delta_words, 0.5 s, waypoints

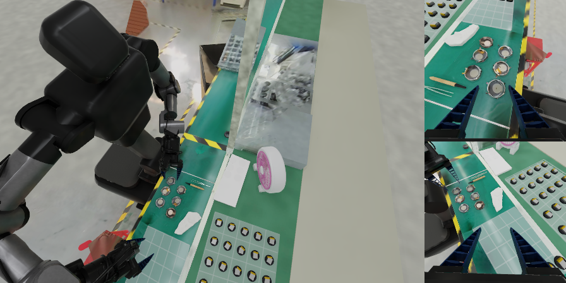R -262 817 -10, 50 77 41, 64 0 -77, 65. L -223 921 316, -6 71 -70, -100 0 9, 65. Camera 962, 0 86 51, 100 0 0

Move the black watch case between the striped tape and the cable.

R right 0 open 1 L right 107 up 11 away 149 tipaway 4 ccw 14 tipleft 1 open 1
